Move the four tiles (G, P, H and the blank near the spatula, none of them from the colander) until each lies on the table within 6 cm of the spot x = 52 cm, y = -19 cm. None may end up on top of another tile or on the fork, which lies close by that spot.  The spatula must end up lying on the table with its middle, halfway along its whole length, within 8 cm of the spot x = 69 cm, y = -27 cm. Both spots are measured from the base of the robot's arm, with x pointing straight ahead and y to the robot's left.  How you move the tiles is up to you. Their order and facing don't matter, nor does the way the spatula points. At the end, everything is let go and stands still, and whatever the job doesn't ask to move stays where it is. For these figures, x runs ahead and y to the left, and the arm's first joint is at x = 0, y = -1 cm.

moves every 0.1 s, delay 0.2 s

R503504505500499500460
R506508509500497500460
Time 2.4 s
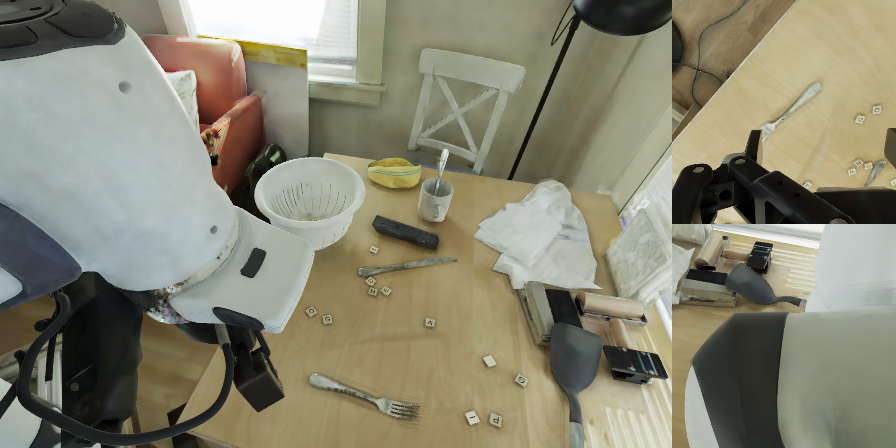C545 R478598296509599509453496588088e358507263

R514520524499493500460
R523530537498489500460
R534544552497484501460
R541554562497481502460
R547560568496479503460
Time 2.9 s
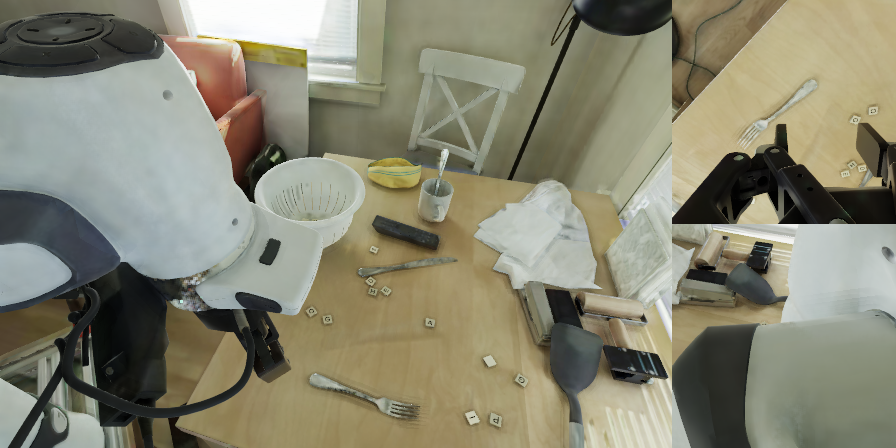C545 R480604303509599509446497584044e367505266

R552562570495478503466
R556563571495478503476
R557564572495478502486
R558564572495478502500
R558564573496478502500
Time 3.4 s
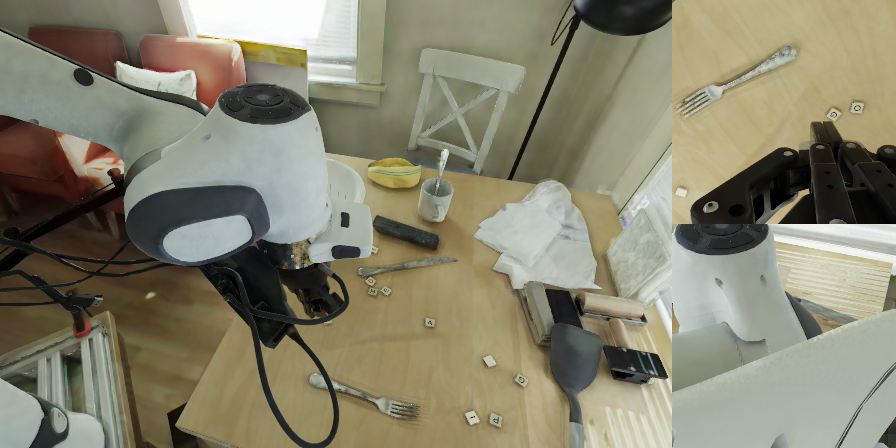C545 R493624328504600506426499568000e396502281

R557564573496478502500
R557564574497478501500
R553559568497480501500
R549553563498481501500
R540540548499486500500
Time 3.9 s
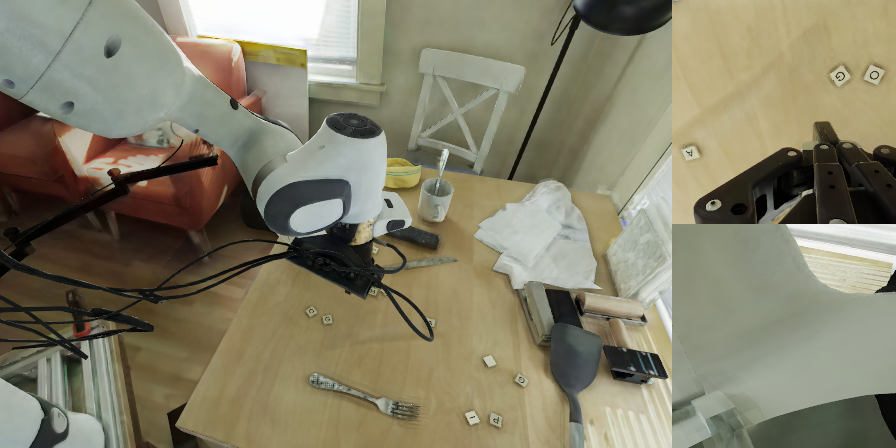C545 R508646353500600501411500546000e422512304

R532528536500489500500
R522515522500493500500
R514505513500496501500
R509499507
R505497505
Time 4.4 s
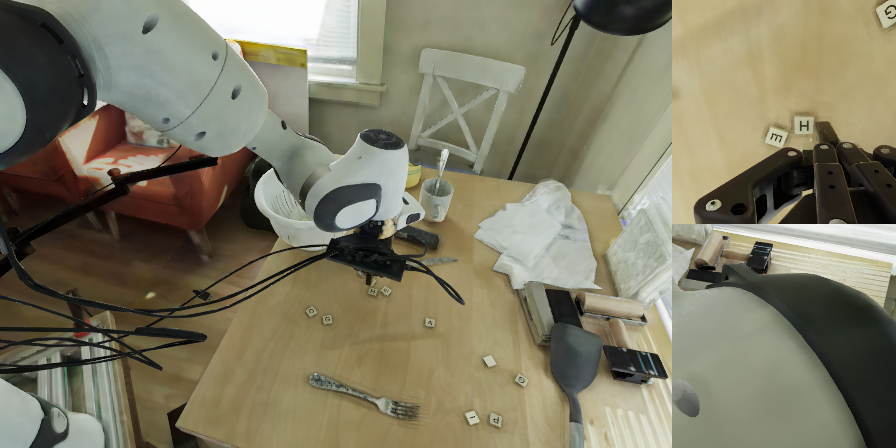C545 R517658365500600499406501535000e434523315

R504497504
R503498503
R503499503
R502500502
hold
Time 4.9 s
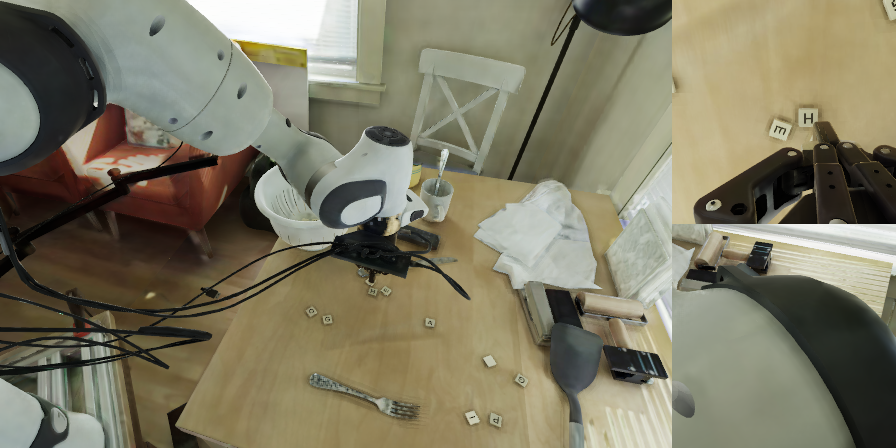C545 R518657366500600499406500533000e435524316

hold
hold
hold
hold
hold
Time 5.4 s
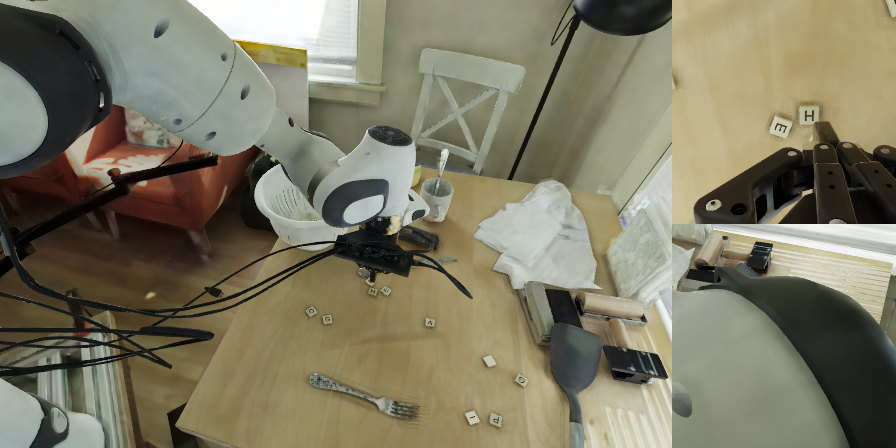C545 R518658366499600499406499533000e436526317

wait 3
R500506501
R502513502
R504522503
R507528504
R509527505
R509526505
R509522505501500497500
R508518504501500497500
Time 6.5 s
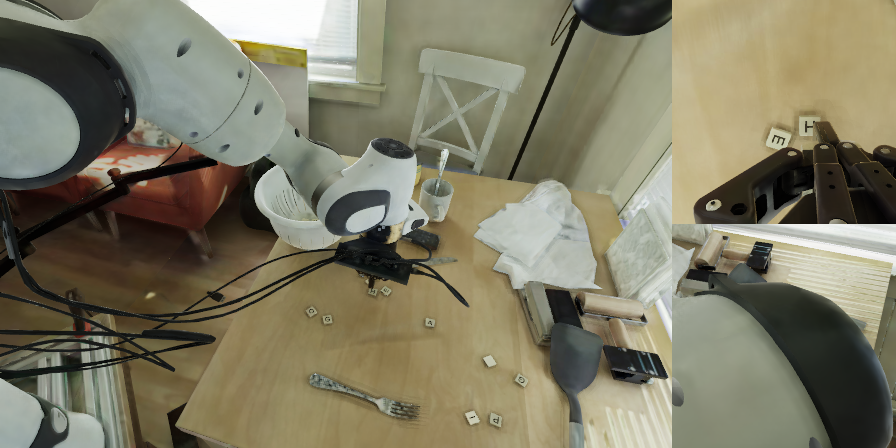C545 R518665366497600498406497533000e438529318

R507513504502500497500
R507510504502500497500
R507509503502500497500
R506509503501500497500
R504509502501500497500
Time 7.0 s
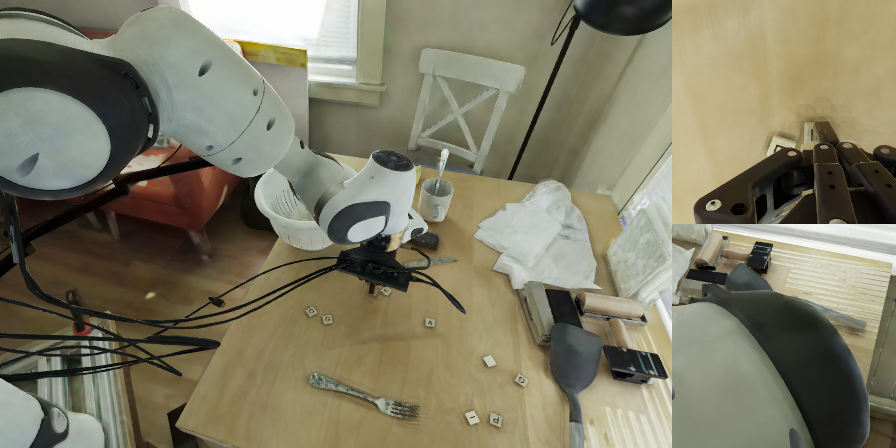C545 R519670367497600498406497533000e440532320

R501508500501500497500
R499507499501500497500
R500505499501500497500
R500504500501500497500
R500503500501500497500
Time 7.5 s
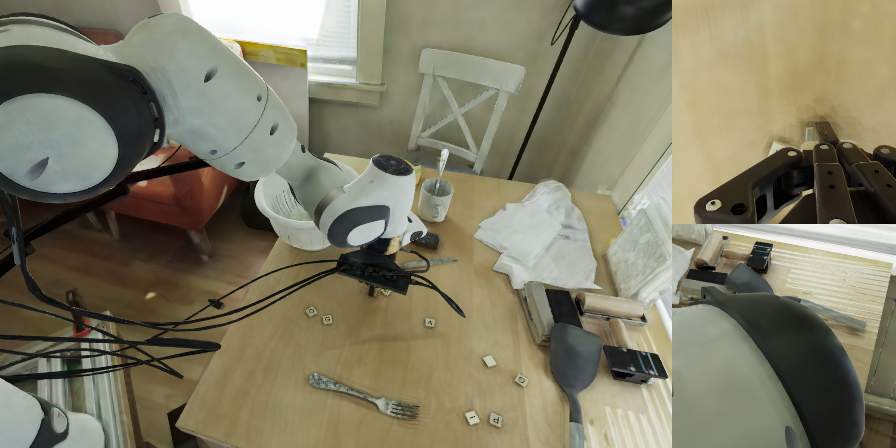C545 R518671366497600498406497533000e441533320

R500503500501500497500
R500503500501500497500
R500503500501500497500
R499503499501500497500
R498503498
R497503498
R497503498
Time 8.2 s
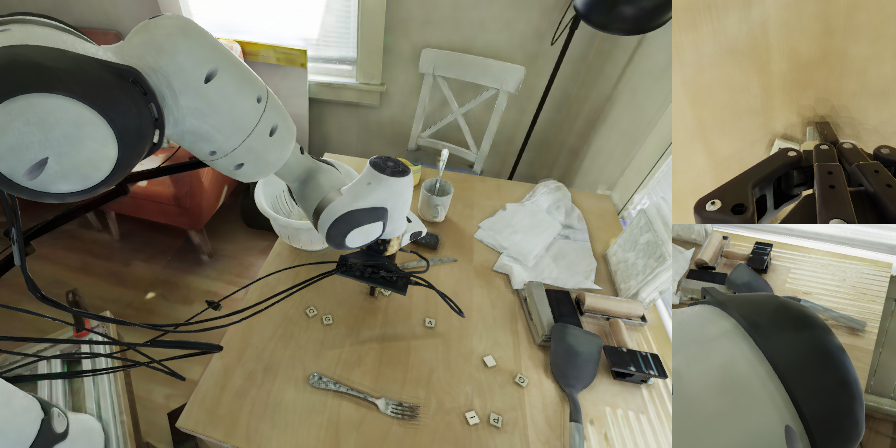C545 R519671367499600500406499533000e441533320

R497503498
R497503498
R497503498
R497503498
R497503498
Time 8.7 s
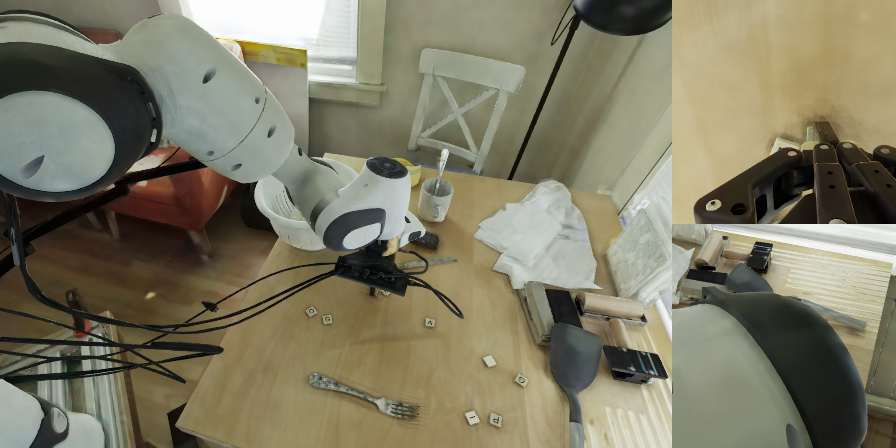C545 R519671367500600500406500533000e440532320

R496505497
R495508495
R492508492
R490507489
R489507488
R487507486
R486507485
R485507484498500503500
